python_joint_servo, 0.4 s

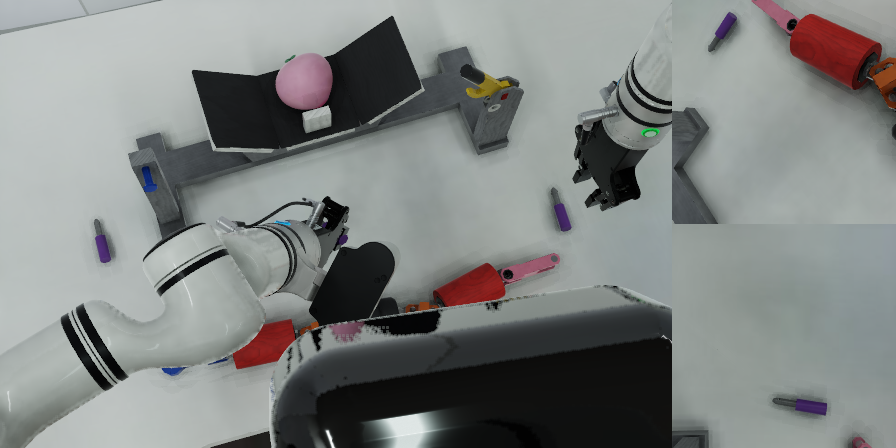R joints 47 64 -139 -95 -99 -73 -45, 299 -269 132, 0 0 -100, -100 -9 0, 22. L joints -35 -108 138 98 153 61 -118, 327 -5 84, 35 -39 -85, -62 59 -52, 11. Camera 16 71 922, 36 -9 -93, -24 -97 0
right.servo_j([0.820, 1.125, -2.430, -1.652, -1.726, -1.275, -0.784])
right.gripper.move(0.022)
left.servo_j([-0.613, -1.878, 2.404, 1.705, 2.674, 1.072, -2.068])
left.gripper.move(0.011)

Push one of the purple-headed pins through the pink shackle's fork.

right.servo_j([0.819, 1.126, -2.430, -1.651, -1.726, -1.276, -0.787])
right.gripper.move(0.023)
left.servo_j([-0.493, -1.962, 2.356, 1.702, 2.663, 0.971, -2.169])
left.gripper.move(0.000)
